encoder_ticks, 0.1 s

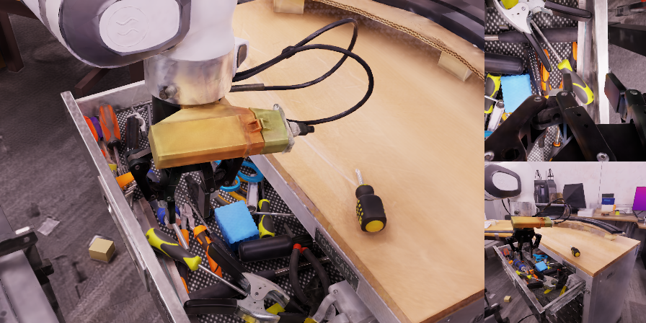R joints 6 -8 -12 -153 -8 139 -78, 381 -50 30, -12 -6 -99, -98 20 10, 38. Camera 189 -477 539, 39 62 -68, 85 -53 0
2118,1959,1912,311,1957,3625,1157,38

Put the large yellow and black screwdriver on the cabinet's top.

2142,1976,1908,267,1970,3717,1017,38
